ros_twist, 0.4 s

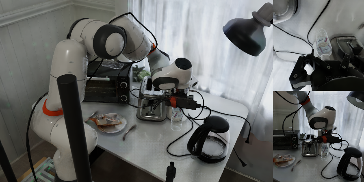R 602 -189 158, 36 12 -93, -31 95 1, 87. Camera -408 -518 923, 73 42 -54, 50 -87 0

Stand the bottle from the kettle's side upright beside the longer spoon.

twist: {linear: {x: 0.008, y: 0.002, z: -0.022}, angular: {x: -0.01, y: 0.01, z: 0.00}}
gripper: {position: 0.048}
